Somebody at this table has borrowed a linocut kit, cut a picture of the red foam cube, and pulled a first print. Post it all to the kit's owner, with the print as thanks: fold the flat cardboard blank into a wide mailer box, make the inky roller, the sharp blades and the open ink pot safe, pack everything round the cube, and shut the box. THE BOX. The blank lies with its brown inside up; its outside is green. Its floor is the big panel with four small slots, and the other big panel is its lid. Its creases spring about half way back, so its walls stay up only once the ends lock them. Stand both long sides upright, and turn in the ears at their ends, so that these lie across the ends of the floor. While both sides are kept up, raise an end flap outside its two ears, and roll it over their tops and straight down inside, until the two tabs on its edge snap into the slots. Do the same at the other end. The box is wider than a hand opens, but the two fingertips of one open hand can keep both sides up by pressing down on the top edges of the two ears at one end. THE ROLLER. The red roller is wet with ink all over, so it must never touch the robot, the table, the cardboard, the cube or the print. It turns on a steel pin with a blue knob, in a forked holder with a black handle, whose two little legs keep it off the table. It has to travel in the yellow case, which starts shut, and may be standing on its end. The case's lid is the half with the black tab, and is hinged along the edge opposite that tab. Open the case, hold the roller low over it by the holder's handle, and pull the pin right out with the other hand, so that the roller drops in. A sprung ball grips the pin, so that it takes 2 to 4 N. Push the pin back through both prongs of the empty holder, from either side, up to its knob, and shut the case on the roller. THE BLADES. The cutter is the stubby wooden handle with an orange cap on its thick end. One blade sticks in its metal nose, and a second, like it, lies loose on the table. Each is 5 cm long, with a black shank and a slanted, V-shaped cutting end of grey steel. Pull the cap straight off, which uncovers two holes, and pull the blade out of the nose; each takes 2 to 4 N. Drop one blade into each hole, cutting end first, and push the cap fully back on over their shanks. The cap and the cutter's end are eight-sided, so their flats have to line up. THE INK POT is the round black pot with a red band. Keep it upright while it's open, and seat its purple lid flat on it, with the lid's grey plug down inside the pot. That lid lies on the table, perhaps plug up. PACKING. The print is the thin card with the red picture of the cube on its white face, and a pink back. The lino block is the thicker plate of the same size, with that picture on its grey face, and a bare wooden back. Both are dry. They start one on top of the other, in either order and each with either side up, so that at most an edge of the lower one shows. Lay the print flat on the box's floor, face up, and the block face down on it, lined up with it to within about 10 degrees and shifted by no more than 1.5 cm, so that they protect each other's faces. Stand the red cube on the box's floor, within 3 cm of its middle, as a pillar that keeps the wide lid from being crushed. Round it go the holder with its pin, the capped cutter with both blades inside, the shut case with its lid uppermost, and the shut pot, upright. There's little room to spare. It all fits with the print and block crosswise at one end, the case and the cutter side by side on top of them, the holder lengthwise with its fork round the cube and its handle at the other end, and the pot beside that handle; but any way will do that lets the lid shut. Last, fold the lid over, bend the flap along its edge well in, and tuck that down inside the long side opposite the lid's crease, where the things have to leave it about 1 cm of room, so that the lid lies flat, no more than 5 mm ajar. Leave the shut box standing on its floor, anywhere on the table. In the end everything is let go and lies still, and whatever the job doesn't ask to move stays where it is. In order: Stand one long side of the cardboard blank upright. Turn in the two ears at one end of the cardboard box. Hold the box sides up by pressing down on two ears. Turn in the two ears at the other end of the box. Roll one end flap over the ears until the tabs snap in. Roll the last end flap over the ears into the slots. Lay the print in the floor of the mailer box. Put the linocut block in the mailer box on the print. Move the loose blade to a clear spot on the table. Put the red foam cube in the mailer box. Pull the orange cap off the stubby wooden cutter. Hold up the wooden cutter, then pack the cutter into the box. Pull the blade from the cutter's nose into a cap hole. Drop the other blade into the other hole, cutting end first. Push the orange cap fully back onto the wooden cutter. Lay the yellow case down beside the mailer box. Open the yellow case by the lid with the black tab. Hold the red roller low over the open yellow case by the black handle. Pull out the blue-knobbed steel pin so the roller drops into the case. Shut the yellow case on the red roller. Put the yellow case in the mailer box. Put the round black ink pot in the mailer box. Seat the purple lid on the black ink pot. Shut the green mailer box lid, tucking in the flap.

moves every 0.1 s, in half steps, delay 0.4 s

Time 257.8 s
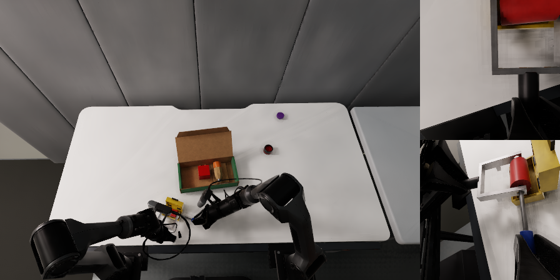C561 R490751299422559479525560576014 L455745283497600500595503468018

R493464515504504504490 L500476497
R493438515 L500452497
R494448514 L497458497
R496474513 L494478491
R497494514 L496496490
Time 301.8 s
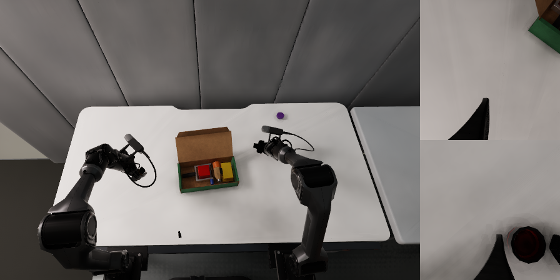C561 R568751379512587548597500477044 L433724341522595524574500432077

R499500499500500500488
hold
R501502496
hold
R501502496
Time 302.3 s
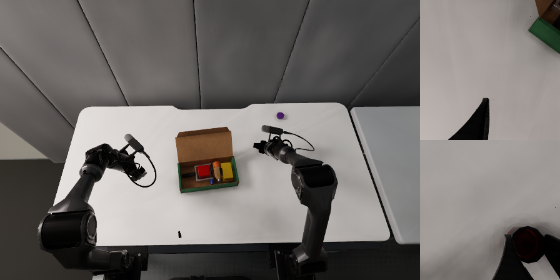C561 R568750380510587549598501478038 L433724342522595524574500432077

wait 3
R493462496499478499490
R492458494499476499490
R487428493500458497490
R490442496501466499490
R459440481501452499490
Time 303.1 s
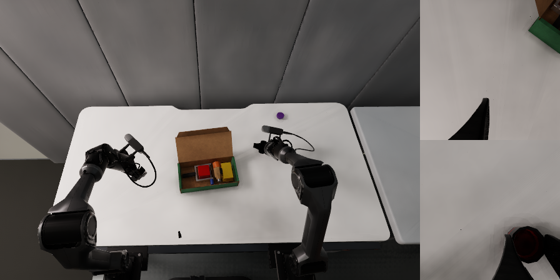C561 R568748379509587549598500482038 L433724342522595524574500432077

R426440466500442500490
R398438454499428499490
R381438451499422499490
R375440448501420499490
R376442447501420499490
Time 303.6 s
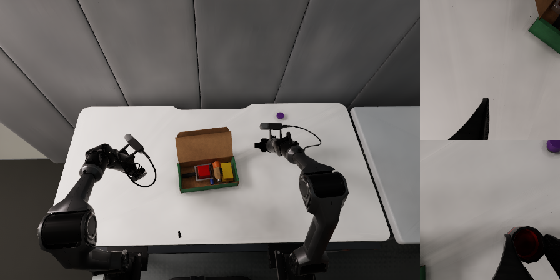C561 R561736376493587549599500514038 L433724342522595524574500432077

R375440448503420500490
R374438450501420501490
R371452450501420501490
R368466447503422503490
R367494445503422503490
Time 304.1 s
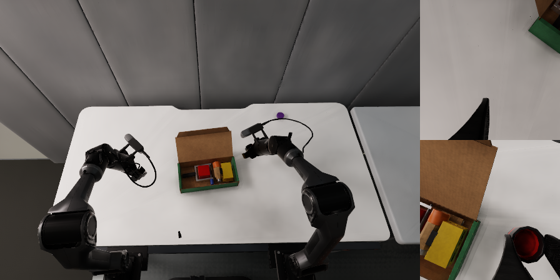C561 R537725366470588537577500564038 L433724342522595524574500432077

R368518444501420501490
R371532444500420500490
R372536446500420500490
R371536444500422503490
R372536443500422503490
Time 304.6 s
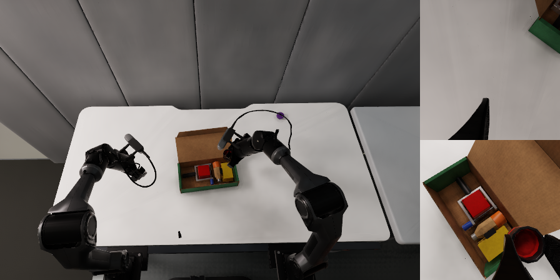C561 R514722356455587519538499593038 L433724342522595524574500432077

R385532444500428503490
R398528449500434503490
R423518461500450503490
R442512472500464503490
R466504482499480504490
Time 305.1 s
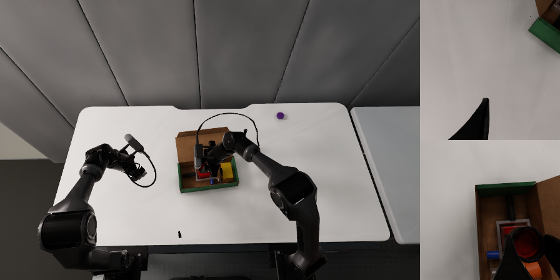C561 R487731346453588492480499598038 L433724342522595524574500432077

R482500490499488501490
R489498494499494501490
R492496497
R493498496
R493498496
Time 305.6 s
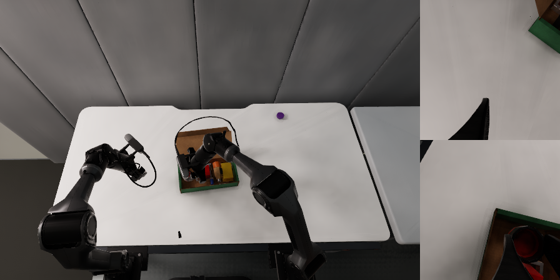C561 R479734341455588483463499593038 L433724342522595524574500432077

R493498496
R494498497
R496498499
hold
hold
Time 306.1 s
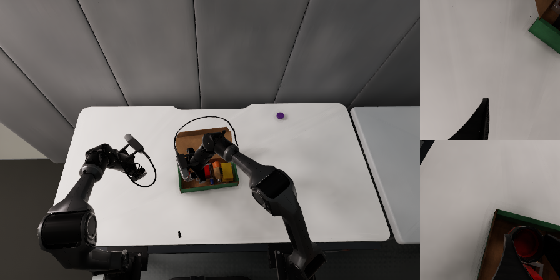C561 R478733341455588482462499592038 L433724342522595524574500432077

hold
hold
R499524499500500503490
R500544497499500504490
R501544499
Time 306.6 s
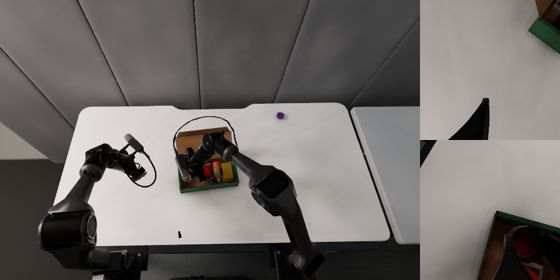C561 R478733341455587482461499592038 L433724342522595524574500432077

R503546503
R501542504500502503490
R501540507
R503538506
R506526506
